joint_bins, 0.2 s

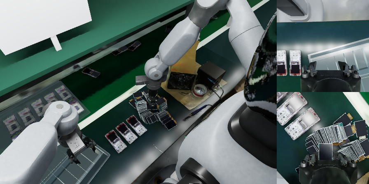R joints 49 76 -124 104 124 -33 5, 397 -143 77, -1 0 -100, 77 -63 -1, 42. L joints -50 -24 104 -115 11 -42 66, 350 290 166, -9 0 -100, 1 100 0, 67. Camera 41 274 901, 46 -41 -79, -66 -75 0

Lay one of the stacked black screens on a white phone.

126 136 133 126 168 133 149 95 128 128 128 128 128 128 128 168
